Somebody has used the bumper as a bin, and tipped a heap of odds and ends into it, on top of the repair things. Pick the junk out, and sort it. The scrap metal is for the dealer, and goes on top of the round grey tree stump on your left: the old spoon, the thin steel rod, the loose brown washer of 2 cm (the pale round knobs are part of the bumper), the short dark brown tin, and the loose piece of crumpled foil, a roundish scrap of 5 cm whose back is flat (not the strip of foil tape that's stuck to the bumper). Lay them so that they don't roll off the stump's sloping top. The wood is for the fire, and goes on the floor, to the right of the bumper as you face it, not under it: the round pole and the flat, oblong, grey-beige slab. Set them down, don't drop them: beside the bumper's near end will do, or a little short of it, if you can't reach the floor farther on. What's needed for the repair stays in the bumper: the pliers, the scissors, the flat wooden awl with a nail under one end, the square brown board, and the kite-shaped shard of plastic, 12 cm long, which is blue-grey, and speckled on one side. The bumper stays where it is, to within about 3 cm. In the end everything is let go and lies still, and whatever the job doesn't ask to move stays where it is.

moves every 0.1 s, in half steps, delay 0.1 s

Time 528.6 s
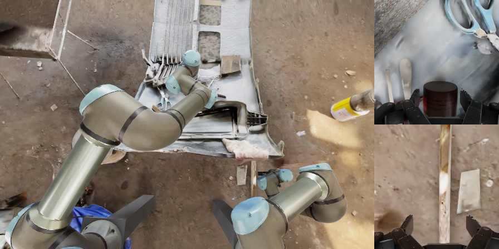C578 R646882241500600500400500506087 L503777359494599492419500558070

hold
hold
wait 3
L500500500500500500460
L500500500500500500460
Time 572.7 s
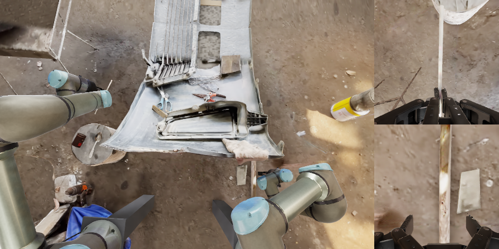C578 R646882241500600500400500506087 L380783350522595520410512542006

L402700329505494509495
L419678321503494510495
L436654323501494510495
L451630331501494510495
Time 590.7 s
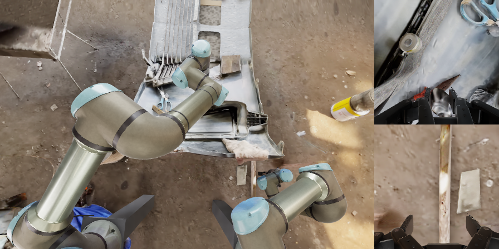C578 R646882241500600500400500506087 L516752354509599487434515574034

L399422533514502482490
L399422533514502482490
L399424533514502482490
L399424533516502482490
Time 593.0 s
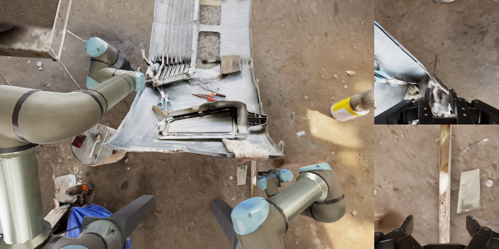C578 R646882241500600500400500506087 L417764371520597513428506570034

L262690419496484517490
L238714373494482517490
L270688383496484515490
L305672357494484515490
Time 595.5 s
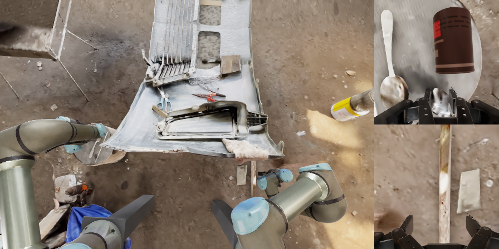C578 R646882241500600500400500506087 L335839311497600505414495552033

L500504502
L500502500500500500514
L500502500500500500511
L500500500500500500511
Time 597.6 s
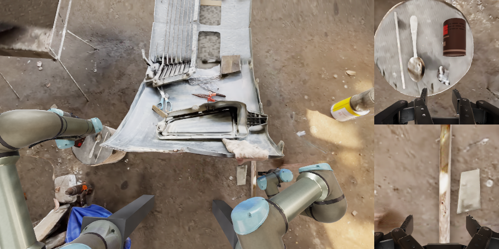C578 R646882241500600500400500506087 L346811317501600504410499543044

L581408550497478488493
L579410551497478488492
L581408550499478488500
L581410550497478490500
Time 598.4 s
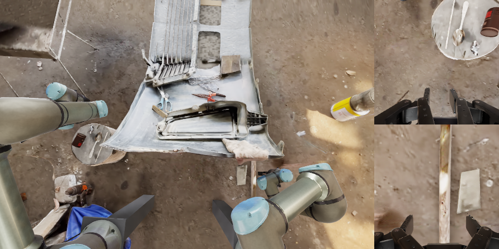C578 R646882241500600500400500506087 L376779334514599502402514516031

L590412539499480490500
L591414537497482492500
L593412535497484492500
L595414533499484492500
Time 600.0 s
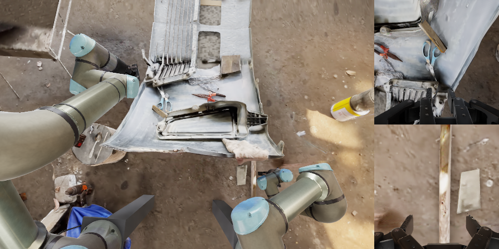C578 R646882241500600500400500506087 L445721354532594506409533475029

L550456514500492496500
L525476507
L511486505
L500494502
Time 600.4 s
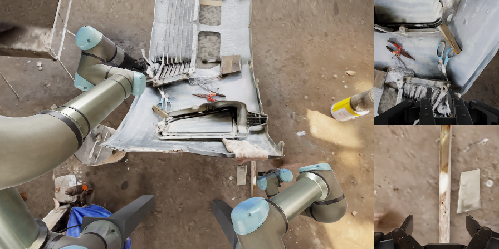C578 R646882241500600500400500506087 L451716356534594507410534472029

L500496502
hold
hold
L507502505
L528516517497500504500
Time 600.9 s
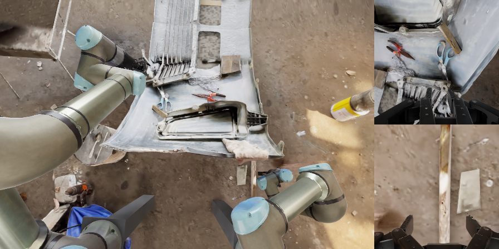C578 R646882241500600500400500506087 L451715356534594507410534472029

L559538533493500509500
L590562545488500514500
L617580552486500518500
L641594549487500522500
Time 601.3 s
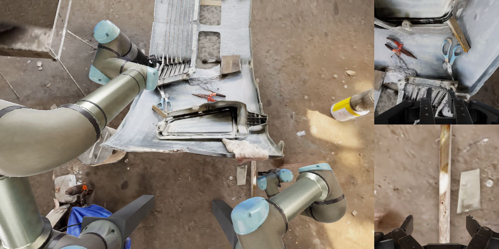C578 R646882241500600500400500506087 L466724364527596501408526470029

L660608541487500526500
L673614527487500528500
L679618512490502530500
L674618493494502531500
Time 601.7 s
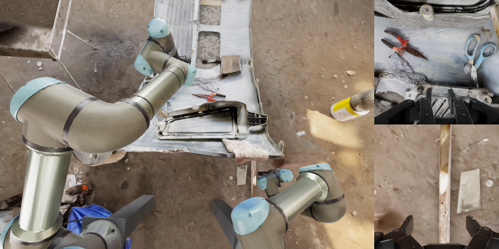C578 R646882241500600500400500506087 L497743370511599494405508469029

L666616477496502531500
L651606465497502529500
L630596460499502526500
L606580459503502522500
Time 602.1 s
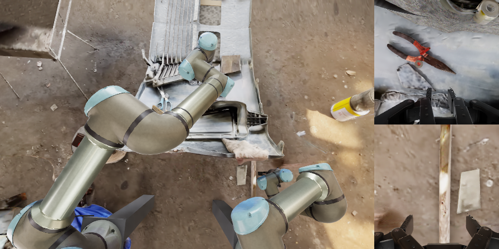C578 R646882241500600500400500506087 L526762365492599493405491471029

L576562464502502516500
L545540474501502510500
L517520488
L503510494
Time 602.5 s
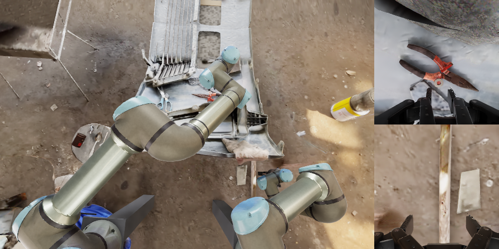C578 R646882241500600500400500506087 L536769361485599494405484472029

L498506498
L498506498
L498506498
L498506496
L498504498
hold
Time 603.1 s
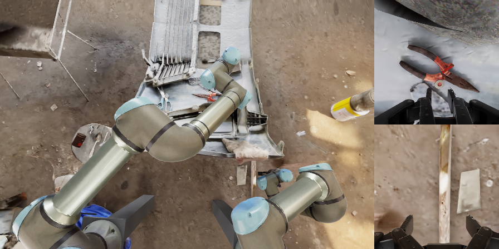C578 R646882241500600500400500506087 L536770360485599494405484472029

hold
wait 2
L496522499
L490560497
L485576496
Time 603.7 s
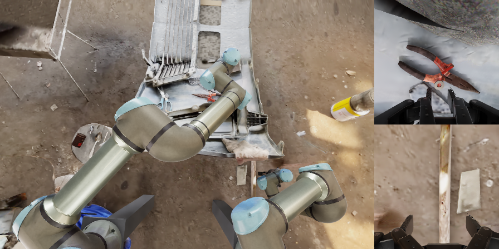C578 R646882241500600500400500506087 L536774360484599494405483472029

L490548499
L496514500
hold
hold
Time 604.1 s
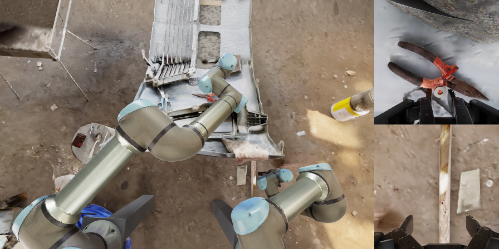C578 R646882241500600500400500506087 L535780360485599494405483472029

hold
L498500500500500500471
L498500500500500500471
L500500500500500500473
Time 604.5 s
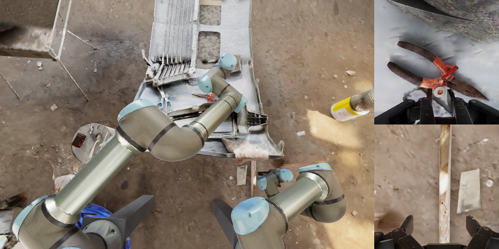C578 R646882241500600500400500506087 L534780360485599494405484472021

L500500498500500500480
L500500498500500500480
L500500500500500500480
hold
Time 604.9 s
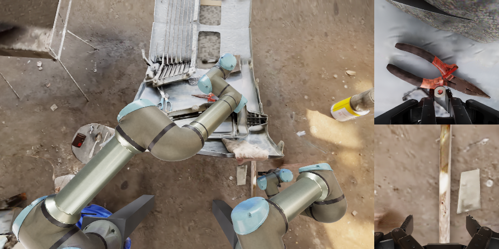C578 R646882241500600500400500506087 L534780360485599494405484472021

hold
hold
hold
hold
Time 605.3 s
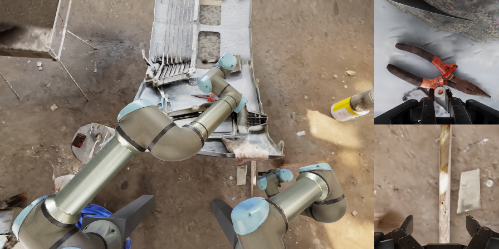C578 R646882241500600500400500506087 L534780360485599494405483472021

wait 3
L502482500
L502464502
L503438506
L503426512
L473414513501498494490
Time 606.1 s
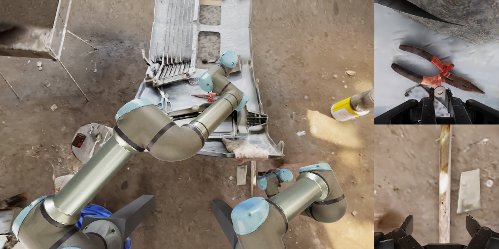C578 R646882241500600500400500506087 L535772360484599494406483472021

L443408515502498488490
L415408515506496481490
L407416512506496481490
L401420510506496481490
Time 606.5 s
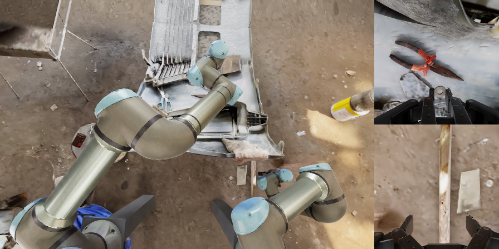C578 R646882241500600500400500506087 L522757362494600496405493469021

L399420511506496481490
L399420511505496479490
L398422509505496479490
L401422510505496479490
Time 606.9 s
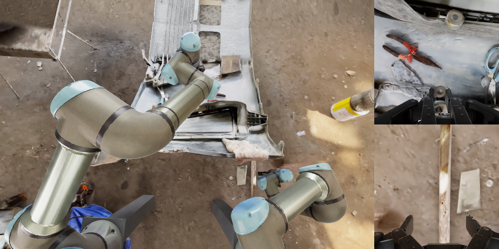C578 R646882241500600500400500506087 L503744364506600499406506467021

L399422511506496481490
L399422511506496481490
L398422509506496481490
L398422509505496479490
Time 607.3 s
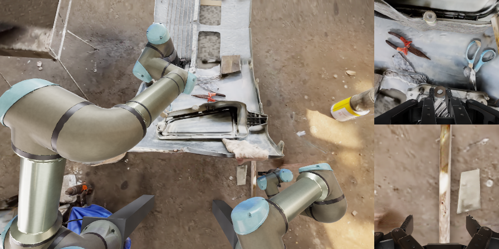C578 R646882241500600500400500506087 L485730366519598503408518465021

L398422509505496479490
L406426510504496481490
L412432507504496483490
L434448506502498488490
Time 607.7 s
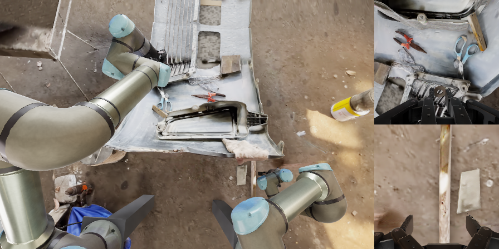C578 R646882241500600500400500506087 L467717367530595505412530463021

L448460502503498492490
L476478503
L488488501
hold
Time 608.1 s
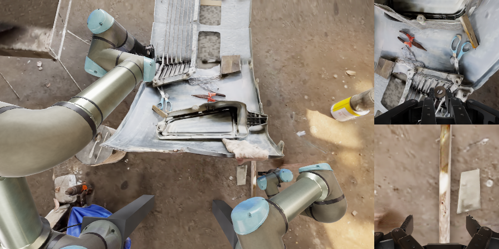C578 R646882241500600500400500506087 L461713368534594507414534463021

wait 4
L490506503
L457534511504500500490
L410576519508496503490
L358622522511494505490
L312658511513492508490
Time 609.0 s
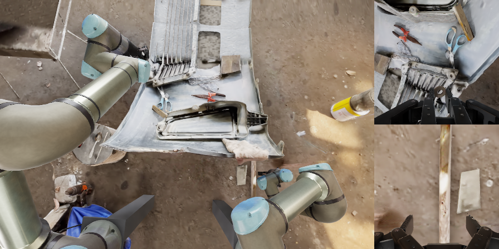C578 R646882241500600500400500506087 L447723371532594512414534463021

L274684494513492510490
L246704465516490514490
L331636469509492509490
L322644443509492511490
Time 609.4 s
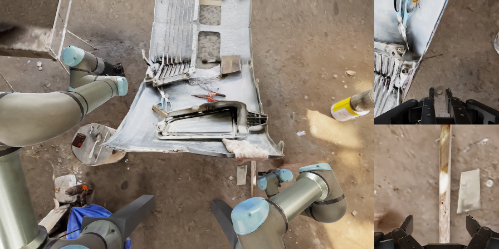C578 R646882241500600500400500506087 L406756368525594522414532461021

L295664410512490515490
L319644418510492513490
L333638392508492513490
L321650357508490515490
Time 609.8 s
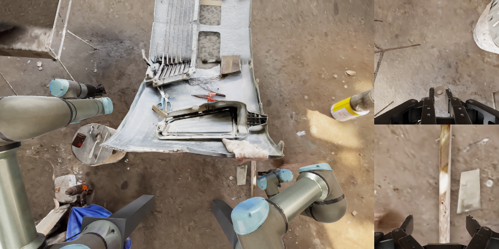C578 R646882241500600500400500506087 L378778356517594529413529459021

L343632368506490515490
L367620355504490516490
L370622327504490518490
L386606345504492514490
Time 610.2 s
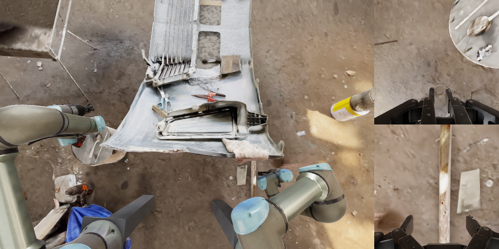C578 R646882241500600500400500506087 L346805326504594534414521454021

L415590347501494512490
L425588336502492514490
L415606287502490518490
L446580321500492516490
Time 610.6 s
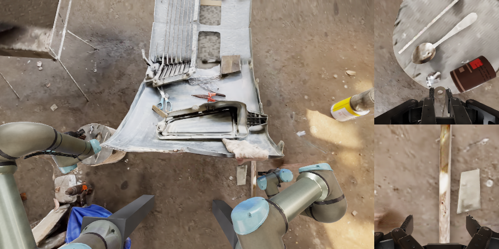C578 R646882241500600500400500506087 L331821295494593536414514450021

L469556363499494510490
L485534415499494506490
L495516460
L501506488
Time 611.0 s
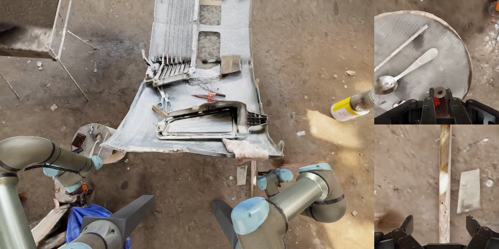C578 R646882241500600500400500506087 L326829277488592536415509448021

L501504496
L501504496
hold
hold
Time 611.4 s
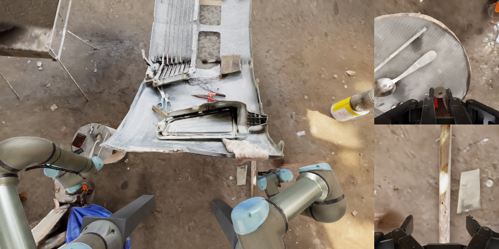C578 R646882241500600500400500506087 L326829277488593536415509447021

hold
L500512502
L502524502
L502522504
L502522504
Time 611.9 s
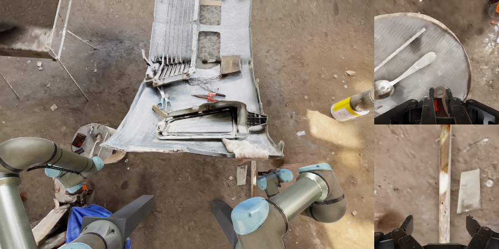C578 R646882241500600500400500506087 L327832277488593536416509447021

L500524504
L500524504
L502522504
L502526504
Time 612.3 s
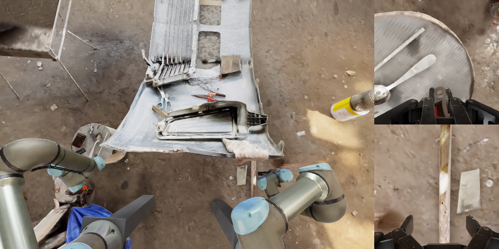C578 R646882241500600500400500506087 L327836278488593536416509447021

L502522504
L502522504
L502524504
L500522504
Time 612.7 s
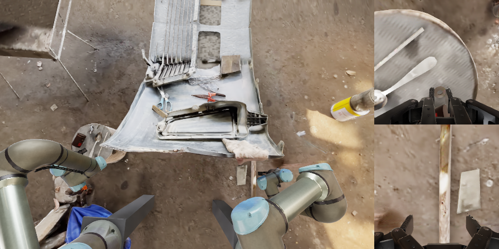C578 R646882241500600500400500506087 L327840278488593536416509447021

L500512502
L500504502
L502504500
L500504502
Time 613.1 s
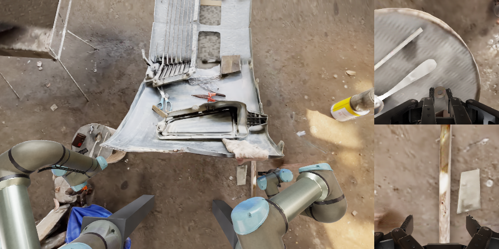C578 R646882241500600500400500506087 L327842278488593536416509447021

L500502502500502500514
L500500502500502500511
L502500500500500500511
hold
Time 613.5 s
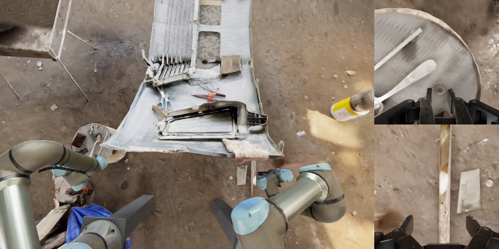C578 R646882241500600500400500506087 L327842278488593535415509448032

hold
hold
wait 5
L502480498
L503462494
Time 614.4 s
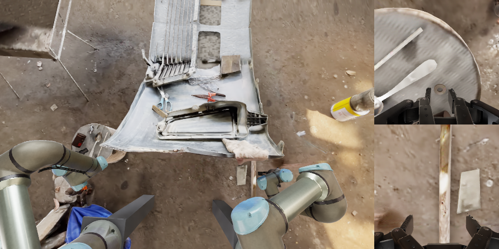C578 R646882241500600500400500506087 L327842278488593535415509447031

L501430492
L501416492
L500402500500500500512
L499400512500500500512
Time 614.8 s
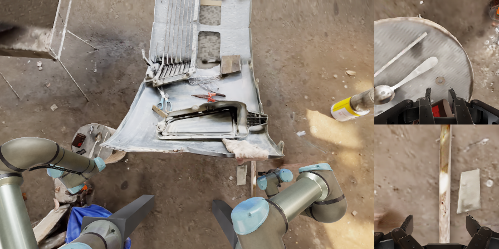C578 R646882241500600500400500506087 L328829276488593535416509447032

L499402528502500502531
L500408534502500502521
L499416538502500502536
L498420536500500500522
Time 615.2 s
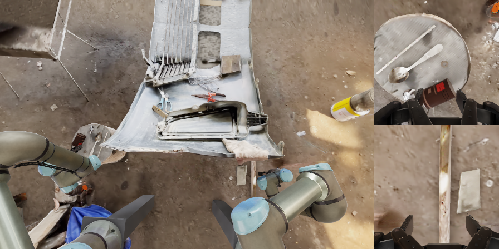C578 R646882241500600500400500506087 L329812281488593536415509447064

L497440529500500500524
L499452522500500500513
L498476512500500500507
L499486508
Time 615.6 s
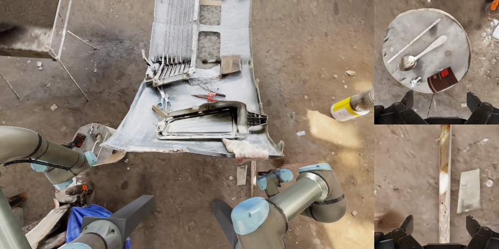C578 R646882241500600500400500506087 L329803285488593535415509447087

L496498502
L496496502
L497496504
L496498502
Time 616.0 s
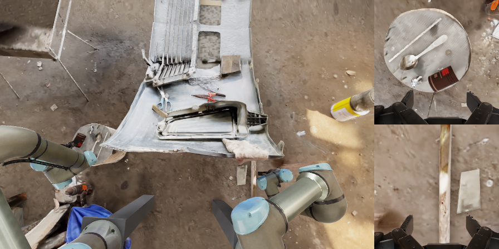C578 R646882241500600500400500506087 L329803285488593535415509447087

hold
hold
hold
hold
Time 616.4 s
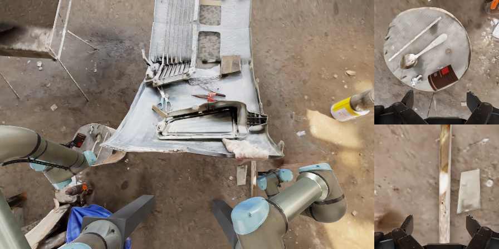C578 R646882241500600500400500506087 L329803285488593535415509447087

hold
hold
hold
hold
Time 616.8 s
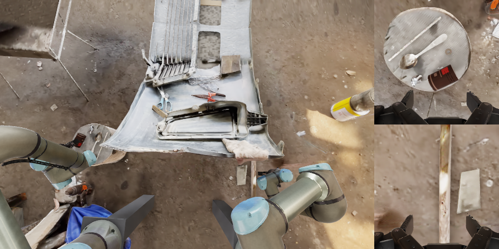C578 R646882241500600500400500506087 L329803285488593535415509447087

hold
hold
hold
hold
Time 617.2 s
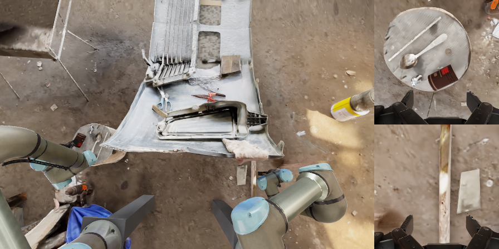C578 R646882241500600500400500506087 L328803285488593535415509447087

hold
hold
hold
hold
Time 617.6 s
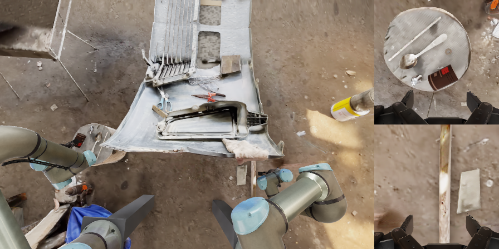C578 R646882241500600500400500506087 L328803285488593535415509447087

done
